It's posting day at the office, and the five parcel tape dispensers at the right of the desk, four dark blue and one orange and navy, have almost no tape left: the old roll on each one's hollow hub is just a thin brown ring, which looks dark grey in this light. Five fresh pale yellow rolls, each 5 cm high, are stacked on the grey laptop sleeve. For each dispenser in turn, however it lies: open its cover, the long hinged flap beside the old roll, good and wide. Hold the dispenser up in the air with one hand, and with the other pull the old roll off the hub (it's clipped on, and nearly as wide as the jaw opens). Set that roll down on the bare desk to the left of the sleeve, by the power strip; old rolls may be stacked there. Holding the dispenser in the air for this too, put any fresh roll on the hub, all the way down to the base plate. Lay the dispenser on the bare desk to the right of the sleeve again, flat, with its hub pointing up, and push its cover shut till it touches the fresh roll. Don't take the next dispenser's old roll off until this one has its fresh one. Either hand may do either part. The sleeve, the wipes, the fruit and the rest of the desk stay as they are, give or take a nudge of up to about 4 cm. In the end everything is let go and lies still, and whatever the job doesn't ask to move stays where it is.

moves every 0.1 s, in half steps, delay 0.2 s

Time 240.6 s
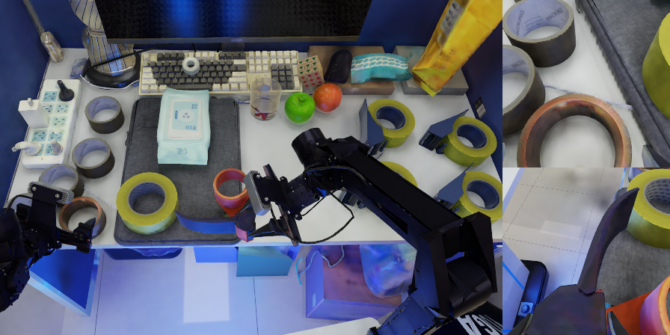C559 R508682323423557472469504595044 L422696335524561575595500470087

L560476506482518507460
L559482510482518509460
L558486516480516508472
L552490515482514509491
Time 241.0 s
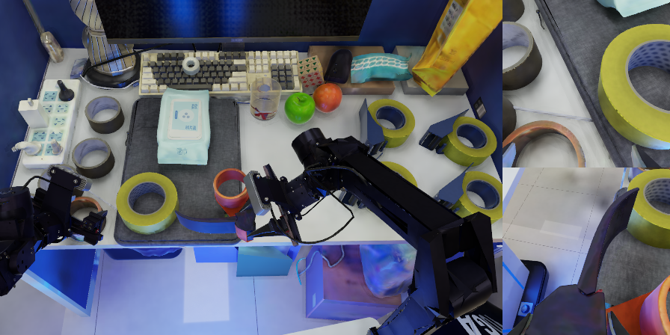C559 R508682323423557472469504595044 L434688337531568567591500458055

L533494509487510505500
L524494505489508506500
L521490506489506506500
L525486507491506504500
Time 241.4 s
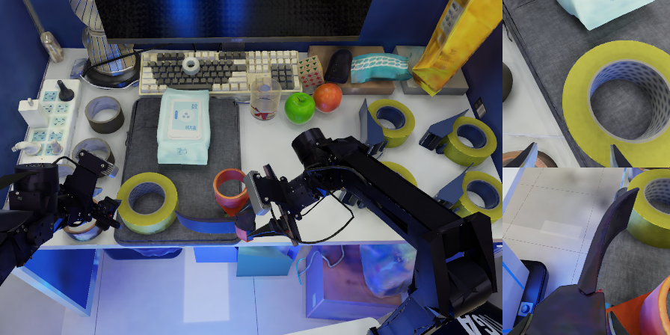C559 R508682323423557472469504595044 L441686340533574559588499452046

L518490504493506505500
L512494502493504503500
L510496502493504503500
L512496502493504503500
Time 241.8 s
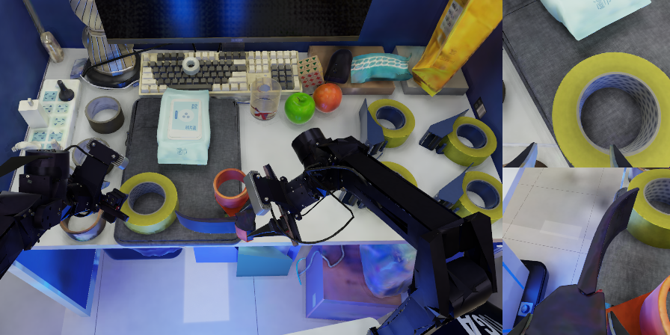C559 R508682323423557472469504595044 L445684342534576555586499449046

L512494502495504503500
L512494502495504503500
L508496502495504503500
L504498499
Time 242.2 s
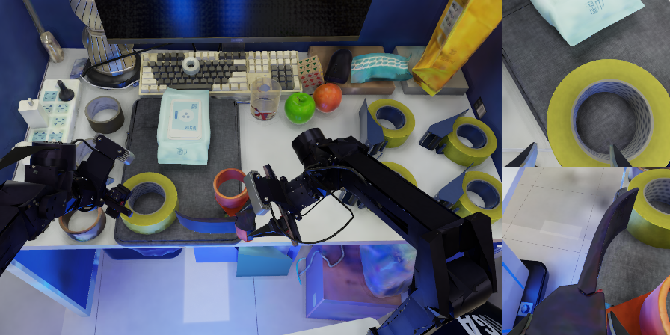C559 R508682323423557472469504595044 L448682343534578553585499447046

L501500496
L499502496
hold
hold
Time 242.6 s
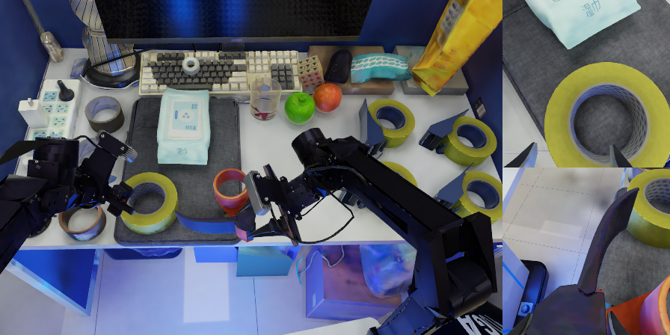C559 R508682323423557472469504595044 L448682344534579551584498446046

hold
hold
hold
hold
hold
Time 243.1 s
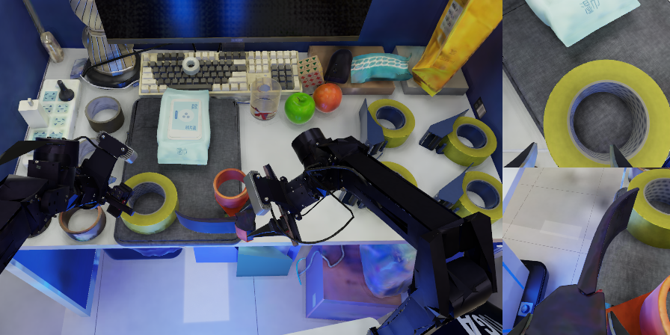C559 R508682323423557472469504595044 L448682343534579551584499446046

L501516516
L500536533
L500548541
L500540539
L500526533
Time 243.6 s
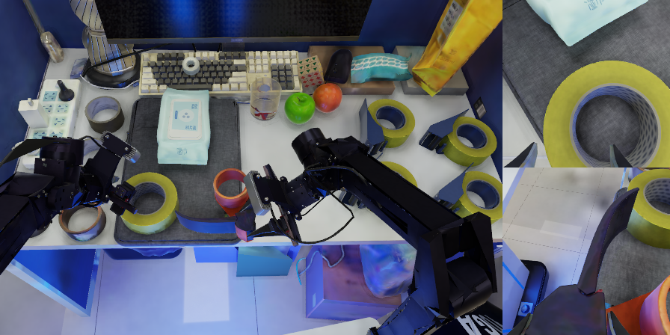C559 R508682323423557472469504595044 L448689347534580549584498446046

L502522523
L505522515
L506520511
L503516507
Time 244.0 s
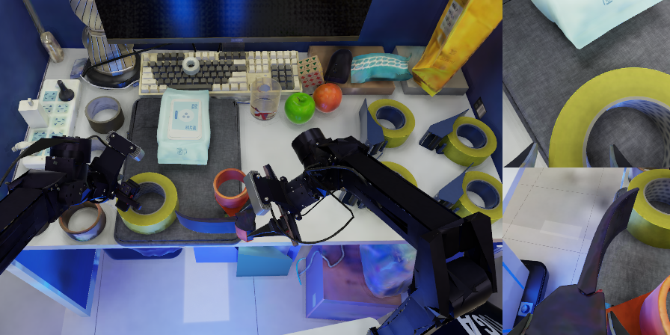C559 R508682323423557472469504595044 L448694351534580550584499446046

L503514505
L503516505
L504518503
L504518503
